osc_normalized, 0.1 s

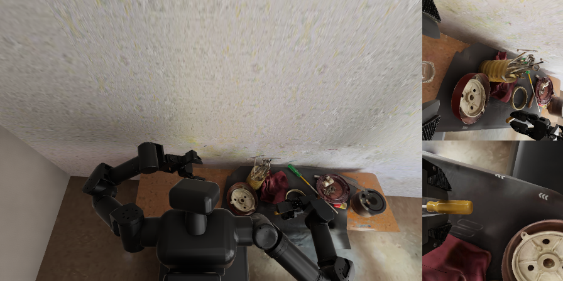R 170 -448 90, 2 22 -98, 98 19 6, 20. L 328 -17 307, 12 -70 -71, -98 -18 0, 82. Camera -125 -49 1398, 51 0 -86, 0 -100 0

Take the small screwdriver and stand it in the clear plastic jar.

[0.005, 0.070, 0.054, 0.065, -0.005, -0.021, 1.00, 0.000, 0.000, 0.000, 0.000, 0.000, 0.000, -1.00]
